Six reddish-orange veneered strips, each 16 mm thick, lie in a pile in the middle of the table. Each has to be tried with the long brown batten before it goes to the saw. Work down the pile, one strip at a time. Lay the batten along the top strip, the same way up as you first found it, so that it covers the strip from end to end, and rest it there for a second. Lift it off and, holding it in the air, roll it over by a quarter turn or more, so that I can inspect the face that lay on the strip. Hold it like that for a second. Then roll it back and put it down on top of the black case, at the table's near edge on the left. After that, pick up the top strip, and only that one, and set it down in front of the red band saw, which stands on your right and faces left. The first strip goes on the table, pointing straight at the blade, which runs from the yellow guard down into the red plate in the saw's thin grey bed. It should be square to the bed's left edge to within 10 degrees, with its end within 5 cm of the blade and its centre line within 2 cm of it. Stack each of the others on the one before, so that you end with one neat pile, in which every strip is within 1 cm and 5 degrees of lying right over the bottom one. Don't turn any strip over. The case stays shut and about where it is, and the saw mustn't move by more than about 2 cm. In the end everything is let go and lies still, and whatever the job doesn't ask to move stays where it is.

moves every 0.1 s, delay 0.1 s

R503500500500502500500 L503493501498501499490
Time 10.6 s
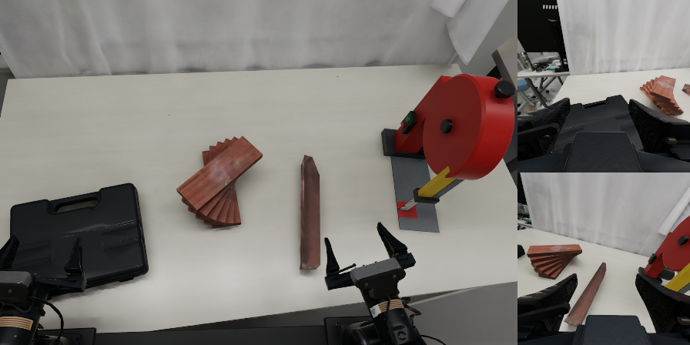C564 R562670300480523595595479525100 L422672292498524597600505500100

R506500501499504501500 L505487502497503498490
R514500501499509502500 L514469508492506495500
R521500501498513503500 L521455514488508491500
R528501500497517503500 L531444526485509490500
R532500499497520504500 L539442535483509489500
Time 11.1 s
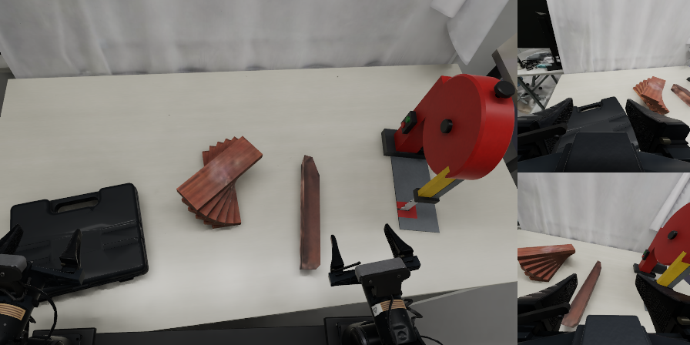C564 R567671300489524597597481515100 L426661296506534594600501493090

R534500497497522505500 L549450542482508490500
R535500495497523505500 L555457546482506492500
R534502492497522506500 L559469548483503495500
R533502491497522506500 L563477548484502497500
R532502488497522506500 L570488544486501497500
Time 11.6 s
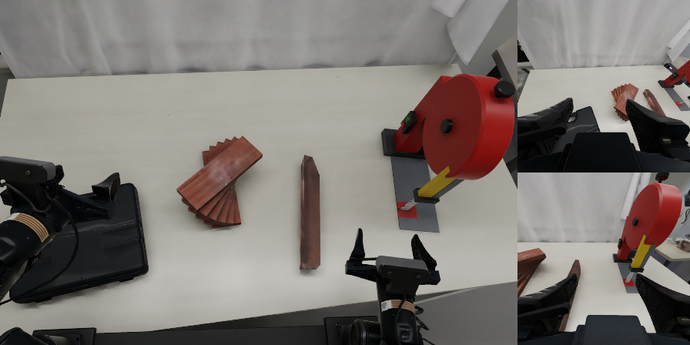C564 R581671299518527595598488485100 L447642314522554582598485484090

R532501487497523506500 L573495540487501498500
R530501485498522507500 L577505534489500499500
R529502484498522507500 L578510529490500500500
R525502484499519506500 L579516523491499500500
R522502484499518505500 L579521518492499501500
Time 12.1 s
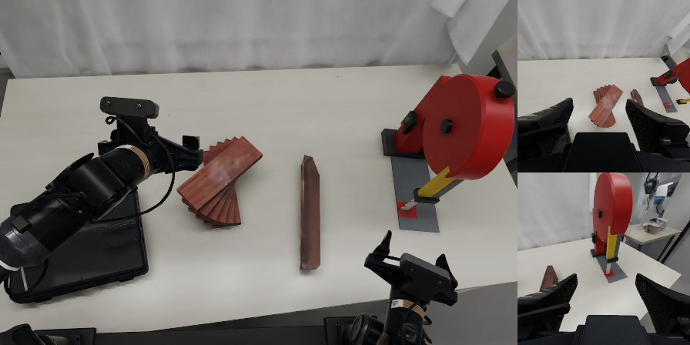C564 R594671294544531584589495455100 L478644332524568570597482484090

R517501486499515505500 L578528510493498501500
R514500488499512504500 L577532505494498502500
R509500492499508503500 L574537498495497502500
R506501495499505502500 L572539493496497502500
R504501497499503502500 L569543487497497502500
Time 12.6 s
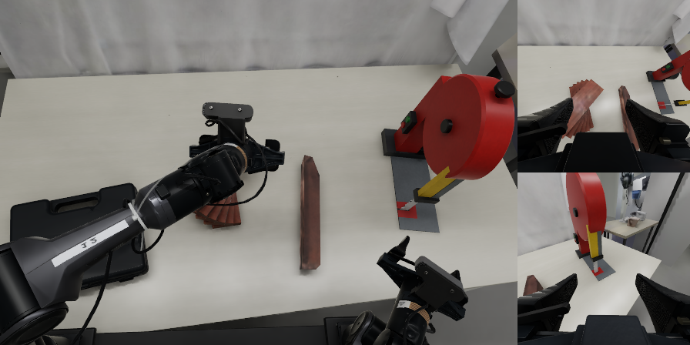C564 R601671289557533575580500440100 L511658336521575563598483487090

R502501498 L567545483497497502500
R502500499 L561548477498497502500
L557550473499496501500
L548548472500496501500
L541544473500497501500
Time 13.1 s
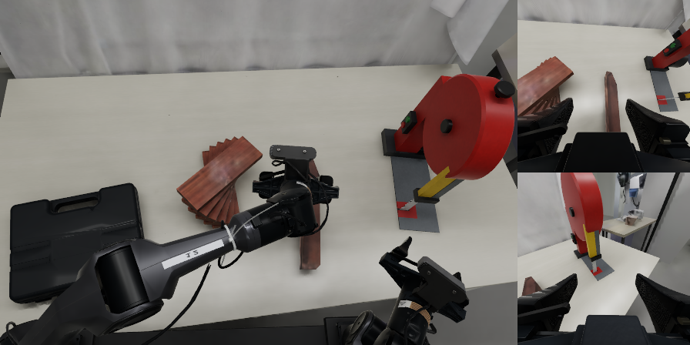C564 R601671288558534574578501438100 L539679329517578561598486490090

L530535477
L523527481501497500500
L515517487501497500500
L510510491
L504504495
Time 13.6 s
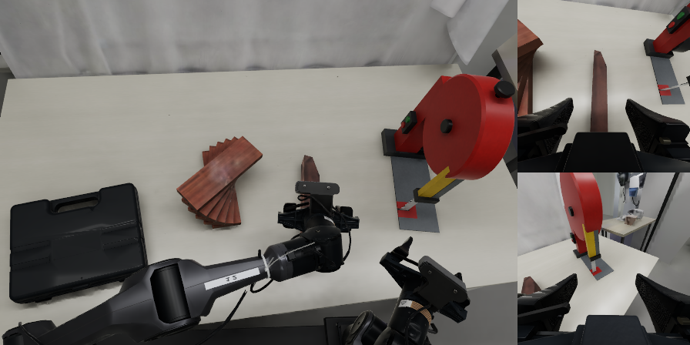C564 R602671288558535573578501438100 L551694320516578561599487492090

hold
L500498500
L500498500
L500498500
hold
